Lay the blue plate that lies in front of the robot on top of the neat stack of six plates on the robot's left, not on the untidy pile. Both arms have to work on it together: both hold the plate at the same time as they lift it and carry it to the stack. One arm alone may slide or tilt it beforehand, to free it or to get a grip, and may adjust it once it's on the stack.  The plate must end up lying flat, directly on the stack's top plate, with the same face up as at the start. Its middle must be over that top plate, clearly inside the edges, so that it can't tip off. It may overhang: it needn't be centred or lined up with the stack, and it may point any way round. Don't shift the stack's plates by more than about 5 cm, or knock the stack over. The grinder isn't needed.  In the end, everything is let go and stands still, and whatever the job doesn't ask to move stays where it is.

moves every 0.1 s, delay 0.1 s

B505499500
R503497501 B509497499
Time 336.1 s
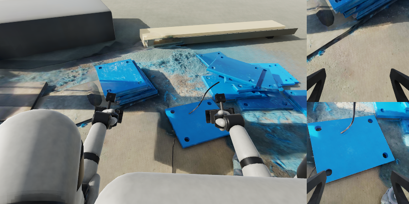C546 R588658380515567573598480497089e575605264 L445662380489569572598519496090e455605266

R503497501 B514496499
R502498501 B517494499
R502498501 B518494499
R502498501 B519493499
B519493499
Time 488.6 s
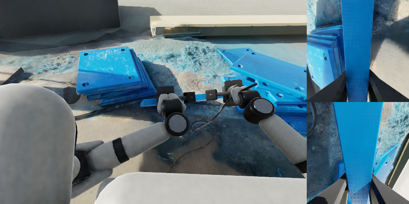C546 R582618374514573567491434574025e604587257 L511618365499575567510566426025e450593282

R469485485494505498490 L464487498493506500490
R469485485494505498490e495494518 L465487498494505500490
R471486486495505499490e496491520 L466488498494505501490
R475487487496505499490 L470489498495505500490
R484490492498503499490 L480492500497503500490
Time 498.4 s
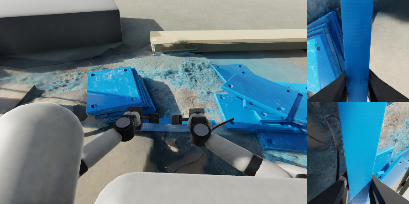C546 R553653361523584549500449586026e588593267 L481654361509587549498550413025e432593264

R499501498e496496498 Le503495499
R499501499e496497499 Le503496499
Re496497499 Le503496499
Re496497499 Le503497499
Re496497499 Le503497499
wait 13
R499501499 L500501500500500500514
L500501500501500500508
L500501500500500500507
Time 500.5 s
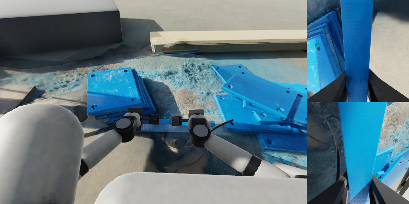C547 R553654362524584549501449586025e585593268 L480655364509586550497551414030e431593267

R498501499 L503504496
R498502498 L505504496
R498502498 L504504496
R498501498 L504507497496499500500
R498502498 L504511498494498501500
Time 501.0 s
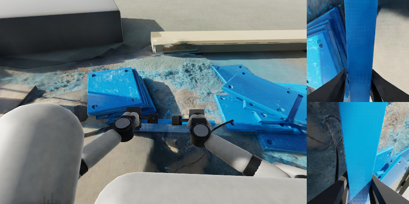C547 R553654362524584549502449586026e585593268 L479655365508586551497551414033e431593267

R498502498 L504512499493498502500
R497502498 L506512499492498502500
R498502498 L506508497495499501468
R498502498 L506503496498500499468
R497502497 L505501496499501499477
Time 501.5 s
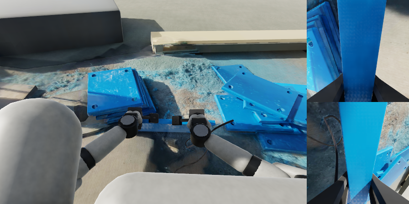C547 R553654362524583550502449586026e585593268 L479659366503590544499544410025e435594271

R497501497 L505501496499501499477
R497501497 L505501496499501499477
R498501497499500500514 L504501496
R498501497499500500507 L504500497
R497501497499500500506 L504500497
R497505495497499500500 L503499498
R497505495497499500500 L503499498
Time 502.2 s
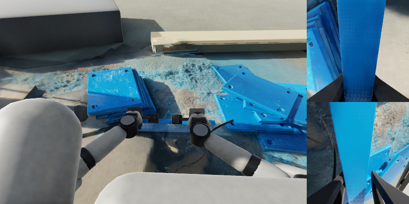C547 R553653363525582551503447585035e585593268 L479659366503590544499544410025e435594271

R497505494497499500500 L503499498
R497509496495497503500 L503499499
R497512497493495506500 L503499499
R497513496493494507500 L503499499
R496515493493494506500 L502499499
R496517493492494506500 L502499499
R496517493492495506500 L502499499
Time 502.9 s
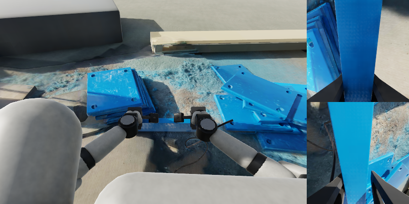C547 R554655366515587548502451587034e587593268 L479659366503590544500544410025e435594271

R497516492494496505500 L502499499
R497514490495498502466 L503499499
R498513489495499501467 L504499498
R497509490496499501476 L503499499
R497509490496499500476 L503499499
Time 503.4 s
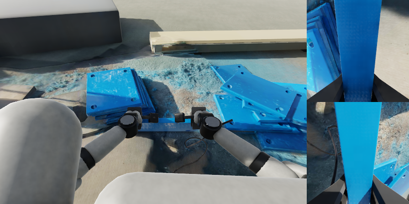C547 R553657366509588546501454589025e588592268 L479659366503590544500544410025e435594271

R497509490496499501476 L503499499
R497510490496498501490 L503499499
R497510490496498500490 L503499499
R497509490496499501490 L503499499
R497509490496499501490 L503499499
R497509490496499501490 L503499499
R497509490496499501490 L503499499
R497509490496499501490 L503499499
R497509490496499501490 L503499499
R497509490496499501490 L503499499
R497509490496499501490 L503499499
R497509490496499501490 L503499499
R497509490496498501490 L503499499
R496509490496499501490 L503499499
R498505490494499500490 L503496498497501500490
R498501489492500500490 L502493497495502500490
R498496488490500500490 L502491495492502500490
R497491489490501501490 L501488496491502500490
R498489490490501501490 L500486497491502500490
R498486492490501501490 L499485498491502500490
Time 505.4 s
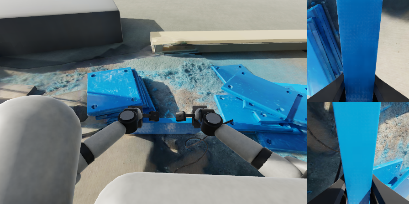C547 R554654364511592537502463593025e589590270 L480657364505594534499534406025e434591273

R498487492490501501490 L499485498491502500490
R499487492489501501490 L499485498491502500490
R498488492489501500490 L499487499491502500490
R499489492489501500490 L499487500491502501490
R499490493490501500490 L497488500492502501490
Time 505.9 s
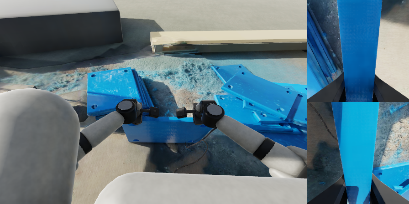C547 R554650360511597521504479598025e590586274 L480653362506598518497518402025e433587278

R499491494490501501490 L497489500492502501490
R499491495492501501490e503481514 L497489502493502501490
R499491496493501500490e504479515 L498490502494502501490
R500492498495501500490 L498491503497501501490
R501493501 L499491505e498490507
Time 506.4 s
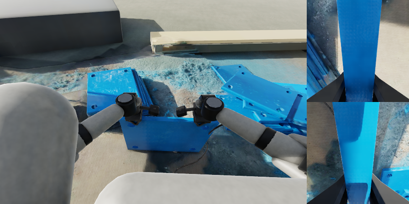C547 R554648357511599508506491599025e591581279 L479651360505600505495505400025e433584282

R501493502 L499491506e498490506
R500493502 L498491506
R500493502 L498491506
R500493502 L498491506
R500494502 L498491506
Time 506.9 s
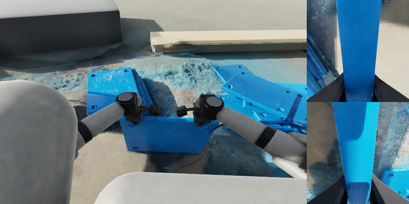C547 R554648357511599506506493600025e591580279 L480651360505600504495504400025e433583283

R500494502 L498492506
R500495502 L498492506
R500496502 L498493505
R500497502 L499493505
R500497502 L499494504
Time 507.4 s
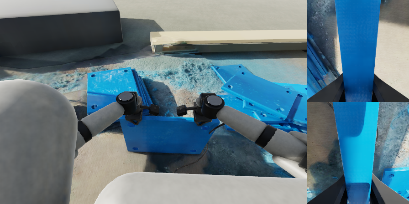C547 R554648357510599506507494600025e591579280 L480651360505600504494504400025e433582283

R500498501 L499495503
L499496502
L499497502
L499497501
L499497501
L500497502
L500498501
L500498501
L500498501
L500498501
L500498501
L500498501
L500498501
L500498501
L500498501
hold
R501492500e501492499 L500492500e500492500
R501485500e501485499 L500484500e500485500
R499480499e500480499 L500480501e501480500
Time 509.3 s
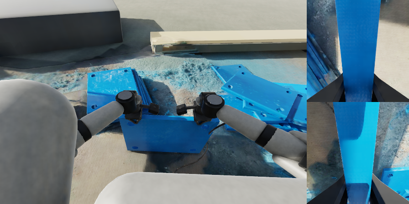C547 R554646358510599507506493600025e591579280 L479649361505600504495505400025e432582284

R500487499e498484498 L502487500e504484499
R500494496e497489496 L501495498e505489497
R500500496e497494496 L501500497e504493497
R500501496e497496496 L501501498e504495497
R501501496e497496496 L501501498e504495497
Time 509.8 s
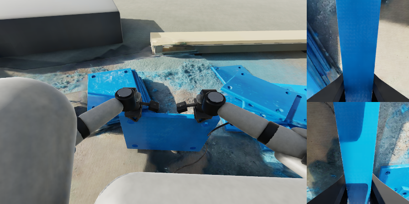C546 R558644359510599508506492599025e596578282 L483647362505600505495505400025e436581284

R501502496e497496496 L501501497e504495497
R500501496e497496496 L500501497e504495497
R500501497e497496496 Le504495497
R500500498e497495497 Le504495497
R500499498e497495497 Le504495497
R500498499e497495497 Le504495497
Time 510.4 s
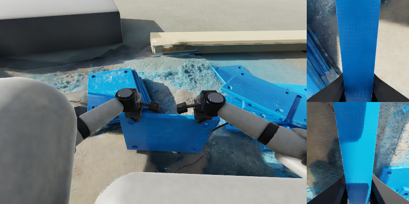C546 R558645359510599507506493600025e596578282 L483648361505600504495504400025e436581285

R500497500e497495497 L500498500e504495497
R499497500e497495497 L500498500e504495497
R500497500e497495497 L500498500e504495497
R500497500e497495497 L500498500e504495497
R500497500e497495497 L500498500e504495497
R499497500e497495497 L500498500e504495497
R499497500e497495497 L500498500e504495497
R500494503 L500494503
R500491506 L500491506
R501484511 L500483512
R500478516e500477514 L499477517
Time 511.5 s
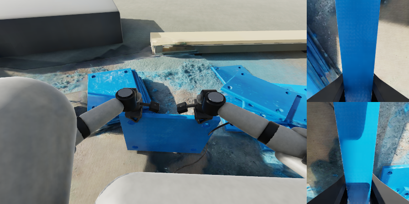C546 R558644359510599505506494600025e596577282 L484647362505600503495504400025e436580285

R499473520e500473517 L498472520e500477516
R500471523503499500490 L498471522e499474517
R500477519503499500490 L498475519
R500484514 L498482513
R501492506e499486506 L499491505
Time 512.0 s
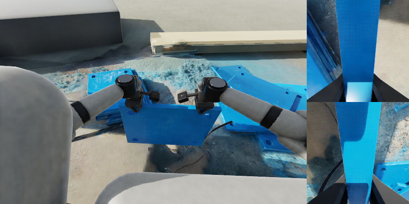C546 R558635366510599507506493600025e596570288 L484638369505600505495505400025e437574291

R500497502e500488504 L498496501
R501496502 L499496501
R501496503 L499496503
R501496503 L499496503
R500496503 L499495503
R500496503 L498495502
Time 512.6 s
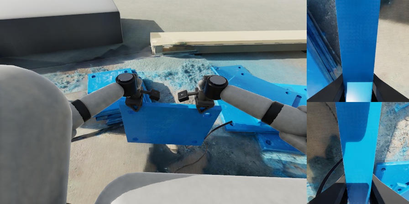C546 R559635366510599505506494600025e596567289 L484637369505600504494504400025e437573292

R500496503 L498496502
R500497502 L498496501
R500497502 L498497501
R500497502 L499497501
R501498501 L499497500
R501498501 L499498500
R501498501 L499498500
R501498501 L499498500
R501498501 L499498500
R501498501 L500498500
R501498500 L499498500
R501498500 L500498500
R501498500 L500498500
R500498500 L499498500
R500491500e500491500 L500491500e500491500
R501484500e500484500 L500484500e500484500
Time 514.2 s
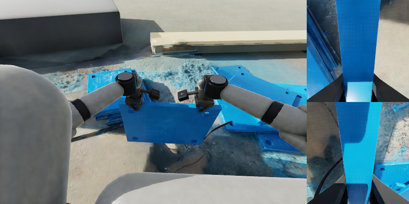C546 R558634367510599506505493600025e596566289 L484637370505600504495505400025e437573292

R499478500e499479500 L501479500e501479499
R500477500e498478498 L502479500e503478498
R500485499e496484497 L502487498e505484496
R500494498e495491496 L502495497e507491494
R500500496e494496495 L503502496e508495493
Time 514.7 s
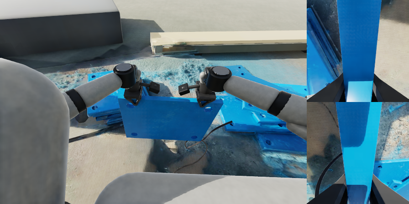C546 R558626368509599508505492600025e597561291 L483629371505600505495506400025e435567294

R500501496e494497494 L503503495e509496493
R500501496e494497494 L503503496e508496493
R500501496e494497494 L503502496e509496493
R500501496e494497494 L502502496e508496493
R500499498e494496495 L502501497e508496493
R499498499e493496495 L502500499e509495493
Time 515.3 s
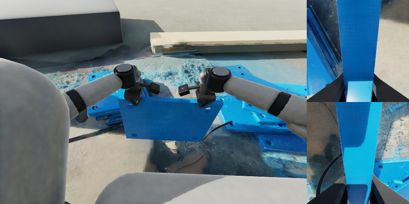C546 R558627367510599507505493600025e598561291 L483629370505600504495505400025e435567293

R499497500e493496495 L501498500e508495494
R499497500e493496495 L501498500e508495494
R499497500e493496495 Le508495494
R499497500e493496495 L501498500e508495494
R499497500e493496495 Le508495494
R499497500e493496495 L501498500e508495494
R500497500e493496495 Le508495494
R500497500e493496495 Le508495493
R499497500e493496495 L500498500e508495493
R499497500e493496495 L500498500e508495494
R500497500e493496495 L500498500e508495494
R500497500e493497495 Le508495494
R499498500e493497495 Le508495494
R500498501e493497495 Le508495494
R501498501e493497495 Le508495494
R501498501e494496495 Le508495494
R501498500e493496495 Le508495494
R501498500e493497495 Le508495494
R500498501e493497495 Le508495494
R500498501e493497495 Le508495494
R501498500e494496495 L500498500e508495494
R502498500e494496495 L500498500e508495494
R500498501e493497495 L500498500e508494494
R500498501e493497495 L500498500e508494494
R501498501e493496495 L500498501e509495494
R501498500e494496495 L500497500e509495494
R500498500e493497495 L500497501e509495494
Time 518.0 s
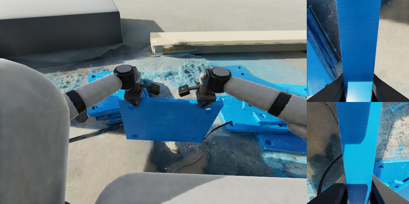C546 R558627367510599506505493600025e598560291 L484630370505600504495505400025e434566293

R500498500e493497495 L500497501e509495494
R500498501e493497495 L500497501e509495494
R500493500 L500492501
R501488500 L500487500
R500477501502500500490 L500477500501500500490
R499468502e505471503 L500468502e492473503
R499462503503500500490e505465503 L500462503503500499490e491467504
R500459504504500499490 L499460503503499500490
R500462504504500499490 L500461504504500500490
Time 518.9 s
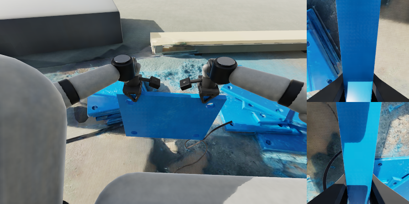C546 R558616367509599508505492600025e600551291 L483619370505600506495506400025e432559294

R501465501503500499490 L501464501
R500473499e502472499 L500471499e496473501
R500478499e501472499 L500475499500499500490e497472502
R502484502 L500481501
R503488504503500499490 L500485503
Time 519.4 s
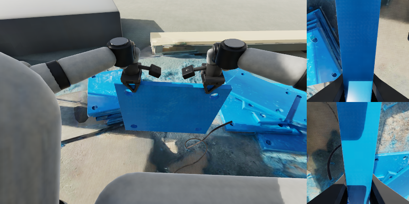C546 R558603367510599509505490599025e601541291 L483607370505600508495508400025e430549295

R501493503 L500490502
R501497502 L500493501e499491500
R501498502 L500494501
R501498502 L500494501
R501498502 L500495502
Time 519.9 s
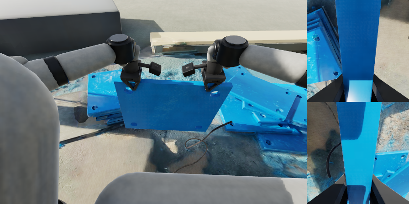C546 R558602367510599510505489599025e601540291 L483605371505600509495509401025e430547295

R501498502 L501495502
R501498502 L500495501
R501498501 L500495501
L501496501
L500497500
L500497500
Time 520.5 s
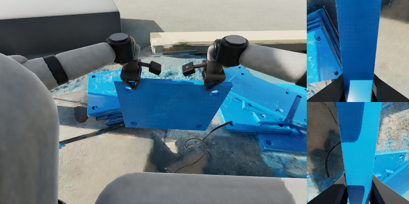C546 R558601368510599512505488599025e601540292 L483604371505599509496509401025e430546295

L500497500
L500497501
L500497501
L500497500
L500497501
L500498500
L500497501
L500497501
L500497501 B505502501
L500498500 B509505502
L500498500 B513507503
L500498500 B516509504
L500498500 B517510505
L500498500 B517510505
L500498500 B517510505
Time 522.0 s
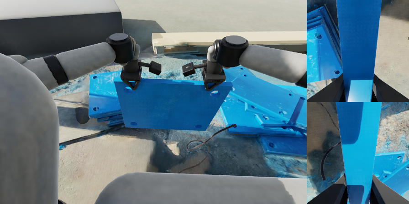C546 R556602369510599512504488599025e600540293 L482605371505599509497509400025e430547295

L500498500 B517510505
L500498500 B517510505
L500498500 B517509505
L500498500 B517509505
L500498500 B517509504
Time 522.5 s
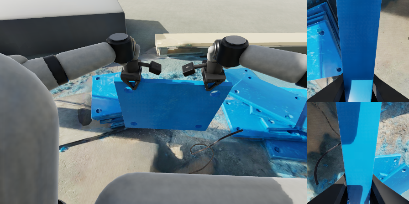C546 R557600368510599512505488599025e600539292 L482603371505599509496509401025e429545296

L500498500 B517510504
L500498500 B517510505
L500498500 B516510505
L500497500 B516510505
L500498500 B516510505
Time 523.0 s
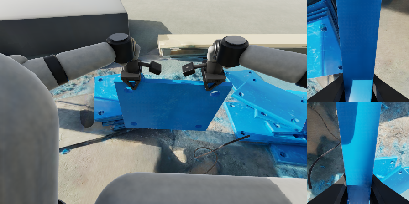C545 R559596370510599512505488599025e603534294 L485599373505599509496509400025e432541298

L500498500 B517510505
L500498500 B517509505
L500498500 B517509505
L500498500 B517509505
L500498500 B517510505
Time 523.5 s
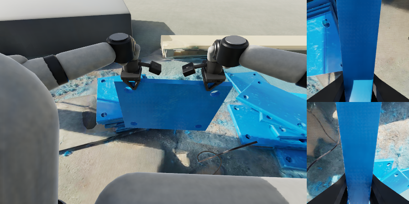C546 R555599370510599512506488599025e598537293 L481602373505599509495509401025e427544298

L500498500 B517510504
L500498500 B517510504
L500498500 B517510505
L500498500 B517510505
L500498500 B517510505
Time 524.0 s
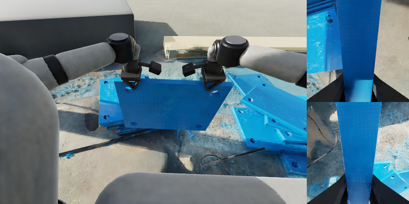C546 R559599371510599512505488599025e602537294 L485602374505599509496509401025e431544299

L500498500 B517509505
L500498500 B517509505
R500498500 L500498500 B517509505
R500498500 L500498501 B517510505
L500498500 B517510505
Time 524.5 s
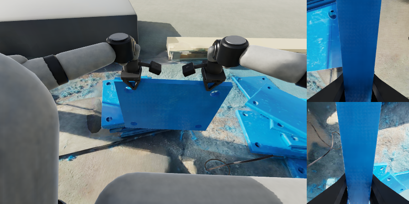C546 R558599366510599512505488599025e601538289 L484602369505599509496509401025e430544293

L500498500 B517510505
L500498500 B517510504
R500498500 L500498500 B517509504
L500498500 B517509505
L500498500 B517509505
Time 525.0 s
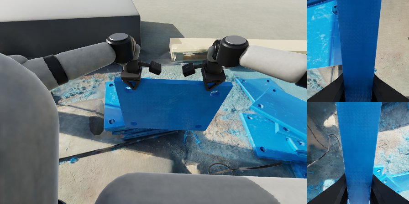C545 R559598369510599512506488599025e601537292 L484601373505599509495509401025e430544297

L500498500 B516510505
L500498500 B516510505
R500498500 L500498500 B517510505
R500498500 L500498500 B517510505
R500498500 L500498500 B517509505
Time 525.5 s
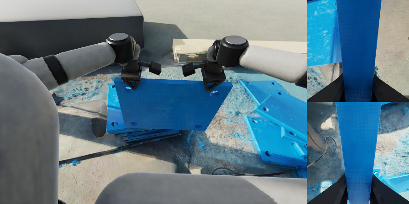C546 R555598369510599512505488599025e598537292 L481601372505599509496509401025e427543296

R500498500 L500498500 B517509505
R500498500 L500498500 B517509504
R500498500 L500498500 B517510504
L500498500 B517510504
R500498500 L500498500 B517510505
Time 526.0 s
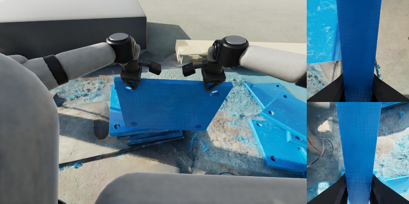C546 R560600367510599512505488599025e603539290 L486603370505599509496509401025e433545294

R500498500 L500498500 B517510505
R500498500 L500498500 B517510505
R500498500 L500498501 B517510505
R500498500 L500498500 B517509505
R500498500 L500498500 B517509505
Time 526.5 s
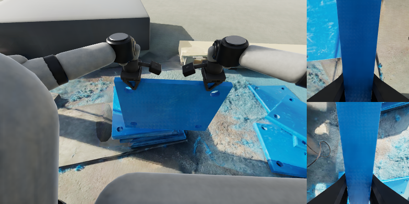C546 R557601371510599512504488599025e600540295 L482604374505599509497509400025e430547297

R500498500 L500498500 B517509505
R500498500 L500498500 B517510505
R500498500 L500498500 B517510505
R500498500 L500498501 B517510505
R500498500 L500498500 B517510505
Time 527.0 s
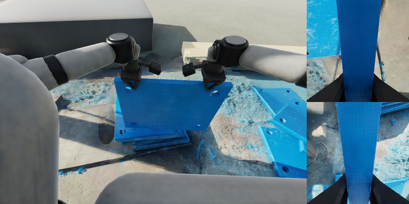C546 R555601366510599512505488599025e598539290 L480603369505599509496509400025e427546293

R500498500 L500498500 B517509504
R500498500 L500498500 B517509505
R500498500 L500498500 B517509505
R500498500 L500498500 B517509505
R500498500 L500498500 B517510505
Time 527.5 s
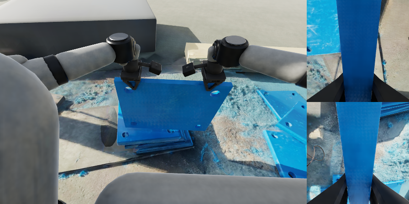C546 R558601367510599512505488599025e601539290 L483604370505599509496509401025e430546294

R500498500 L500498500 B517510504
R500498500 L500498500 B517510505
R500498500 L500498500 B517510505
R500498500 L500498500 B517509505
R500498500 L500498500 B517509505
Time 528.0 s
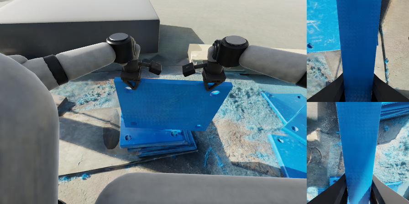C546 R556601366510599512503488599025e601540290 L481604367505599509498509400025e430546290

R500498500 L500498500 B517509505
R500498500 L500498500 B516510504
R500498500 L500498500 B516510505
R500498500 L500498500 B516510505
R500498500 L500498500 B517509505
